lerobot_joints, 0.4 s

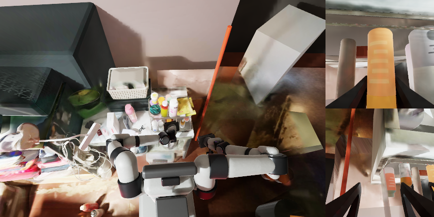R joints -73 86 -114 -121 -103 3 -20, 296 -258 113, 61 11 -79, -17 99 1, 52. L joints -41 21 -84 -103 -100 10 -80, 437 -53 74, 72 12 -68, -14 99 2, 32. Camera -126 28 1225, 51 -3 -86, -8 -100 -1
{"right_j1.pos": -72.6, "right_j2.pos": 85.6, "right_j3.pos": -114.4, "right_j4.pos": -121.4, "right_j5.pos": -102.8, "right_j6.pos": 3.2, "right_j7.pos": -19.6, "right_grip.pos": 58, "left_j1.pos": -40.8, "left_j2.pos": 21.1, "left_j3.pos": -84.4, "left_j4.pos": -102.6, "left_j5.pos": -99.8, "left_j6.pos": 10.2, "left_j7.pos": -80.1, "left_grip.pos": 36}

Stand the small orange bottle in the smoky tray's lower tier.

{"right_j1.pos": -72.6, "right_j2.pos": 85.6, "right_j3.pos": -114.4, "right_j4.pos": -121.4, "right_j5.pos": -102.8, "right_j6.pos": 3.2, "right_j7.pos": -19.6, "right_grip.pos": 57, "left_j1.pos": -40.4, "left_j2.pos": 20.9, "left_j3.pos": -84.2, "left_j4.pos": -102.0, "left_j5.pos": -100.2, "left_j6.pos": 10.4, "left_j7.pos": -79.2, "left_grip.pos": 30}
